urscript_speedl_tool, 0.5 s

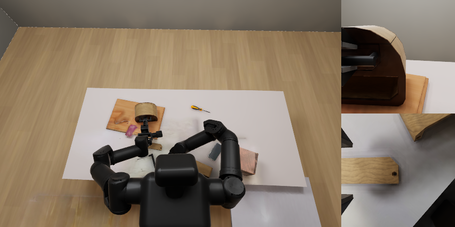R 14 1318 189, 0 100 0, -78 0 -62, 68. L -217 1244 494, -7 31 95, 3 95 -31, 25. Camera 1375, -2 92 40, 100 2 0

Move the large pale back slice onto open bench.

speedl(in_tool([0.002, 0.000, 0.054, 0.00, 0.00, 0.00]), a=5) # right
rq_move(92) # right
speedl(in_tool([-0.001, 0.000, 0.000, 0.00, 0.00, 0.00]), a=5) # left
rq_move(196) # left
